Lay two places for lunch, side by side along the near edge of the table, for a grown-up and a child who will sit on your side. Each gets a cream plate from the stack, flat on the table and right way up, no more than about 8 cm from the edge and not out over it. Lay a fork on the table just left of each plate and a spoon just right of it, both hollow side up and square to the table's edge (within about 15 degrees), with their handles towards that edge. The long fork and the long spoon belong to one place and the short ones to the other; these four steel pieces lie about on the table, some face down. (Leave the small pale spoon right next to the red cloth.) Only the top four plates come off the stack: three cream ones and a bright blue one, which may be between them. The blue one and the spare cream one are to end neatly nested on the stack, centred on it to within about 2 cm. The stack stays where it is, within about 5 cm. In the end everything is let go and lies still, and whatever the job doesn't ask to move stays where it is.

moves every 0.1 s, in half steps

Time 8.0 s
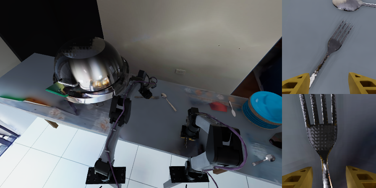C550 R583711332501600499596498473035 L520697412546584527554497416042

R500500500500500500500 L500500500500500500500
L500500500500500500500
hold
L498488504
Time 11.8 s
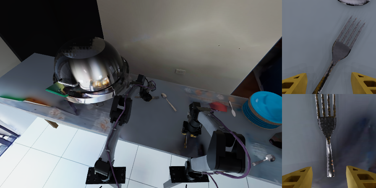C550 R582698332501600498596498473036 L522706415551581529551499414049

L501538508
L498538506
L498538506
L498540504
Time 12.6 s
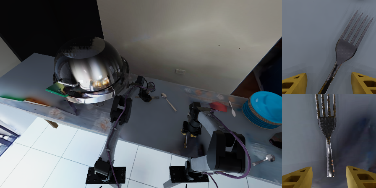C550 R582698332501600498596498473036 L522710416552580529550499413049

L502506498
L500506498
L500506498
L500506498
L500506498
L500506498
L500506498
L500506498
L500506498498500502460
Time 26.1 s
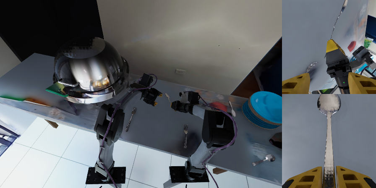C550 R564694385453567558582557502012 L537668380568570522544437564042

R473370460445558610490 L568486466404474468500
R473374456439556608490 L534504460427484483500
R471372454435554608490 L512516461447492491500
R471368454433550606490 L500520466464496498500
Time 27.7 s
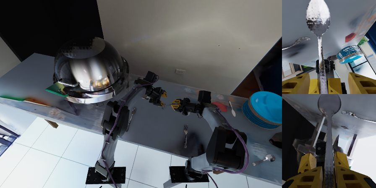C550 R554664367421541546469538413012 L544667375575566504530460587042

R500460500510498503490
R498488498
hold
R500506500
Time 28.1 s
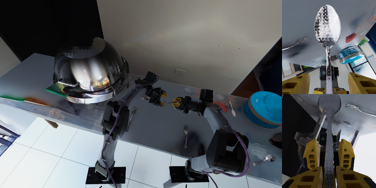C550 R554660367420538547469540414012 L544668375575566504531461587042

R500504500
R500504500
R500504500
R500504500
R502504500
R500504500
R500504500
R502504500
R500504500 L514504499498500500500
R500504500 L530512496496500502500
R500504500 L542522497
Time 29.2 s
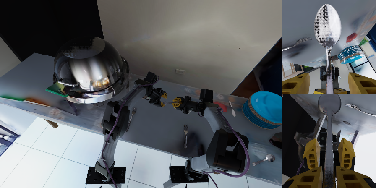C550 R554660367420538547469540414012 L545669374574567502532461587042

L550532499
L543526507
L531518514
L517512517500494502500
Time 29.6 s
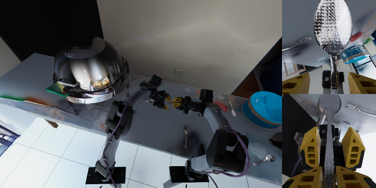C550 R554660367420538547469540414012 L551673372575566500534462586042

L511508517500494502500
L507504514500494502500
R502504500 L507498514502494502500
L507494514502494502500
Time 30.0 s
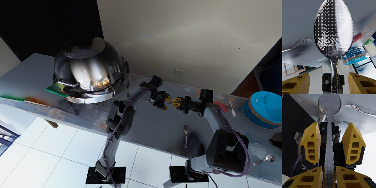C550 R554660367420538547469540414012 L551674373574567500534463587042

L507496514502494502500
L507496512
L504500506
L502500504
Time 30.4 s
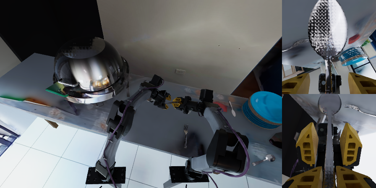C550 R554660367421539547469540414012 L552673374574567502532463587042

hold
hold
hold
hold
hold
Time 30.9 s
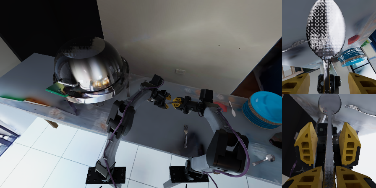C550 R554660367421539547469540414012 L552673375574567502532463587042

L500500498500500500460
L500500498500500500460
L500500498500500500479
L500500500500500500493
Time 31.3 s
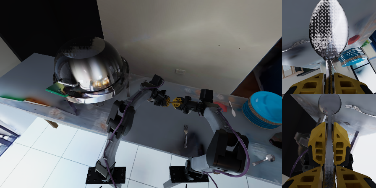C550 R554660367421539547469541414012 L552673374574568502532463587008

L500500500500500500493
L500500500500500500493
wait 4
R498502500498500502528
R500502500500500502528
R500500500500500502520
R500496504
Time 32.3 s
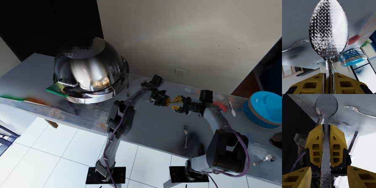C550 R554661367421539547469539414038 L552673374574568502532463587008

R498494504
R498494504
R521482491
R545472477
R566466474504500498500 L507512490511510509493
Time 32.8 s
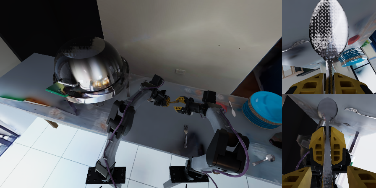C550 R559660365422539549466538414038 L552674374574568502532463587008

R569460478508496494500 L515526479521518521493
R591470484513498481500 L527550458541538540493
R616482489514502473500 L534570442554552555493
R637492483516506463500 L532582436562564566493
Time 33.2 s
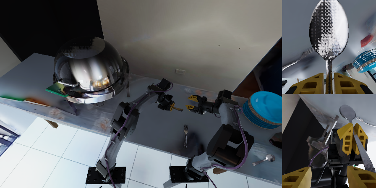C550 R578656366429542556465548420038 L559680367562578504553454572008

R645500479515506453500 L522588438567570572493
R646510471511504445500 L513586447569576574493
R648516467508504441500 L505584456569578576493
R650522460504504438500 L503578460567580578493
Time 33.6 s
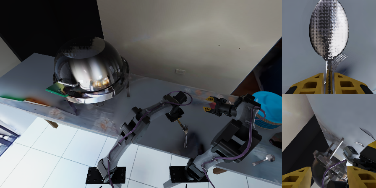C550 R604656363447553566471562427038 L567693355538592512587460530008

R649528454500504436500 L504572462565582578493
R651530450494502434500 L498562470557574573493
R653532446490500433500 L491550479550564565493
R653536440484498433500 L482544497537546552493
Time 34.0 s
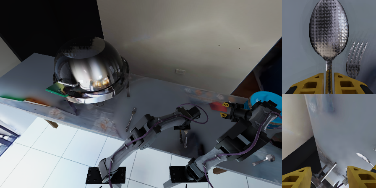C550 R629660356469566569486568428038 L573703347519595526598484487008

R652540434480498433500 L476542506529532540493
R652544426476498433500 L475538514520518529493
R653546422472496432500 L475536514513510519493
R655548416468494432500 L475532512509506515493
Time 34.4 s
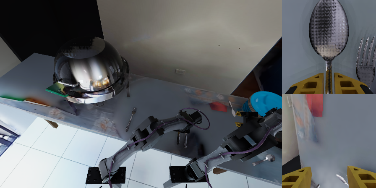C550 R650668343490578561500562421038 L572708347512594532597495477008

R659548414463492430500 L478530507505504514493
R654552404458492435500 L480524507505504512493
R652554396452490437500 L480520507505504512493
R645556387448490443500 L480516507505502510493
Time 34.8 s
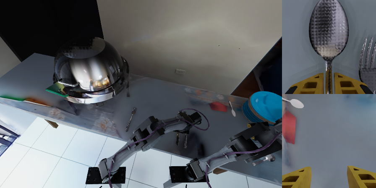C550 R670678328509588546514545412038 L572709348512594533597496476008

R641556381444488445500 L478516505505502512493
R626558370443488454500 L476516506503502512529
R616560362441488458500 L476516506503502512529
R590550378448488465500 L480506503503502510521
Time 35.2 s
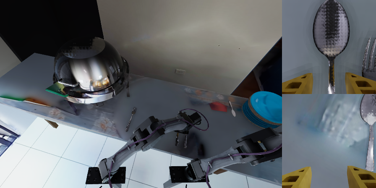C550 R685688310523594525523520405038 L571710348510594534597498475035

R568544396454490473500 L484496501501500508500
R542530435467490482500 L490468501
R528522464477492487500 L492444501
R521514481485494491500 L494430500
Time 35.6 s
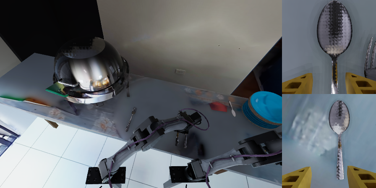C550 R689691301529595515527507404038 L570708348509594534597500475035

R517512487488496493500 L496424500
R515510487490498493500 L490444497
R515510487490500495500 L488458497
R513510491492500495500 L488468497
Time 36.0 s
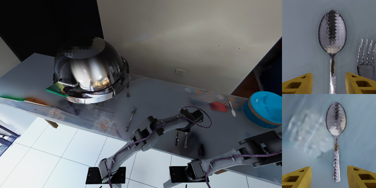C550 R690692300531594513528504404038 L570703348508594534597501475035

R510506493 L492468499
R506502498 L494468498
L496468500
L498468500
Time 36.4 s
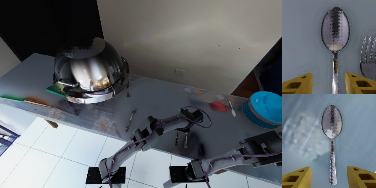C550 R692693299532594511528501404038 L569703348506594533597502475035

L502470502
R496502502 L502476500
R496502502 L502478500
L502482502
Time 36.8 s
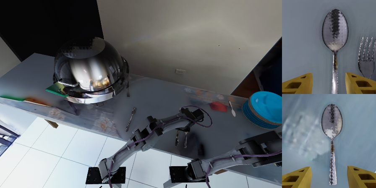C550 R691693299532594510528501404038 L569701348507594533597502475035

L502488502
R500498502 L502496502
hold
R500498502
R500498504
R510518501
R518540499
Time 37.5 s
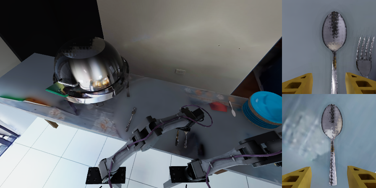C550 R692694299532594510528501404038 L570699348508594534597501475035

R526564498502498502500
R530580496
R522570495
R516554495
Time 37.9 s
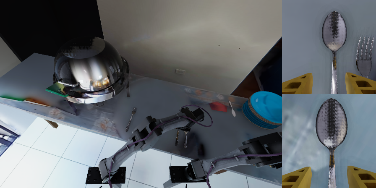C550 R694706299529595510529501404038 L570699348508594534597501475035

R512536495
R514528497502500494500
R510522495
R508518496
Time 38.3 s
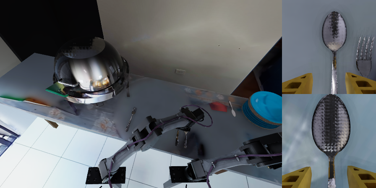C550 R695710299531594510529501404038 L570699348508594534597501475035

R506512496
R504508496
R502508494
R500508494
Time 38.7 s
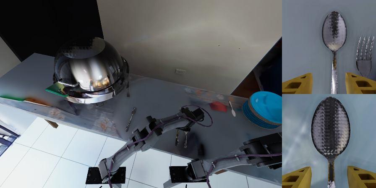C550 R696710299532594510529501404038 L570699348508594534597501475035

R500508494
R500508494
R498508494
R498508496
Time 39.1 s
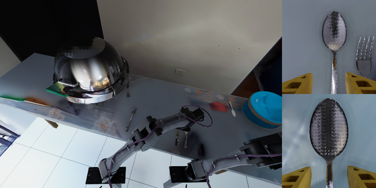C550 R696710298533594511529501404038 L570699348508594534597501475035

R496508498
R496508498
R496508498
R496508498
R496508498
R496508498500500502462 L474494496500494498500
R496508498500500502462 L447484493500488496500
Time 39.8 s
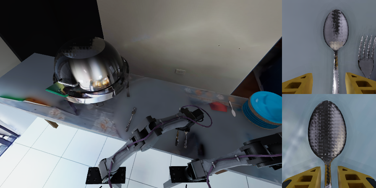C550 R697710298534594511529501404011 L567700347506594533597503475035

R492486501500500504486 L403466486501478490500
R490466501498500504494 L381440494505466480500
R490436501498500504494 L366426499508458473500
R492404501498500504494 L370426502508454471500
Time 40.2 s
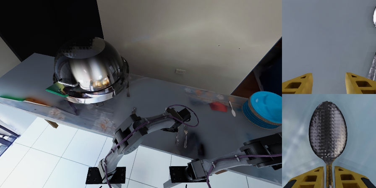C550 R696710298531594511529502404007 L544693343504594534599500489035

R471396520498476502494 L370438498506454474500
R456394537498454498494 L367450492504456476500
R420404563500420496494 L363456489503456478500
R389408585504394496494 L363454485503456478500
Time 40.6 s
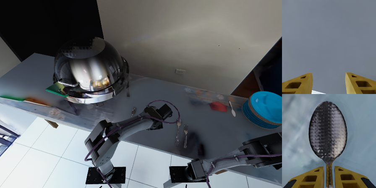C550 R688706300523596514548501412007 L520683341505592539599489512035

R370430602508378494494 L363454483501458478500
R370450606511374491494 L358458477497460480500
R389468589513390489494 L356464471493462482500
R412474574515408485494 L355468463489464483500
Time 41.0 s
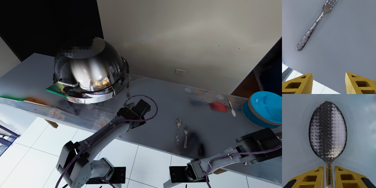C550 R668708311506597524587507451008 L495672341504589546591477535035

R450478557517434483494 L359472459487466483500
R479480547517454479494 L361472457485470483500
R493484541515470483494 L391482459485482485500
R492490539513480489494 L421490463485492487500
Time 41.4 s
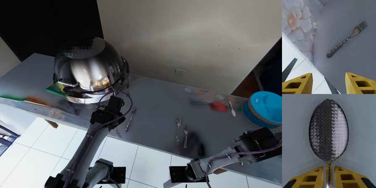C550 R665710313506596529595503469008 L468665337498589546577472557035

R492488537512486493494 L472498474487506489500
R488492533510490495494 L503500486491512489500
R488492531508490497494 L520498495495512488500
R486492529508492497494 L520496499497510490500
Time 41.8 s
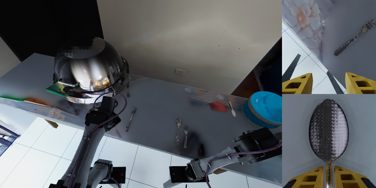C550 R665710314507595530596502471008 L465666334499591542577474558035

R486492529508492499494 L516494501499508490500
R486492529506492500494 L516494501499506492500
R486492527506492500530 L512494503499504492500
R486492527506492500530 L508494503500504494500
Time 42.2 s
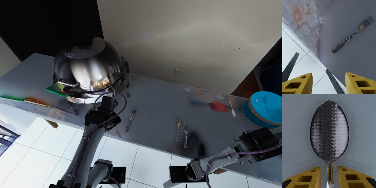C550 R665710315507595532596502472025 L467665334503591541578472556035

R486492525506494500521 L506496504
R489492517
R489492515
R489492515
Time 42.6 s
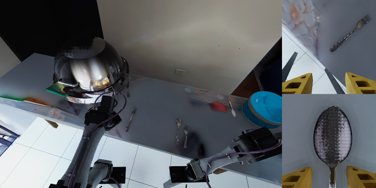C550 R665710316507594532596502473036 L467665334505591541578471555035

R489484515
R489476515
R489452515
R491428515
R491414515
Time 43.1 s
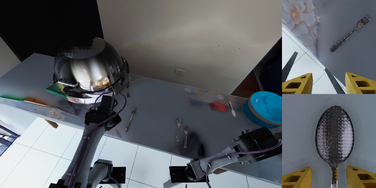C550 R663710316505595532596503473036 L467665335505591541578471555035

R495398514
R503402516506498494500
R505412516505498490500
R503426514505498492500
